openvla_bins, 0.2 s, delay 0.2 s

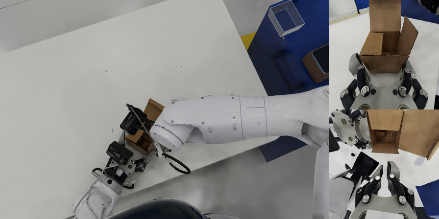R 3 96 1006, -8 27 96, 53 -81 27, 11. L -73 99 1100, 54 -75 39, 84 52 -15, 97. Camera 1126, 0 -27 -96

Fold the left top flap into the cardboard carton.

118 122 131 129 127 128 24 128 128 128 128 128 128 194
